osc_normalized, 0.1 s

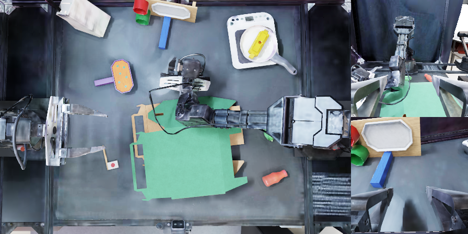R 222 -20 47, 88 -1 -48, -8 -99 -12, 50. L -5 174 285, -2 -100 0, -100 2 4, 62. Camera 2 4 852, 4 1 -100, 0 -100 -1

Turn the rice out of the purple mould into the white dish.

[0.001, 0.013, 0.015, 0.069, 0.008, 0.086, -0.59, 0.000, 0.000, 0.000, 0.000, 0.000, 0.000, -1.00]
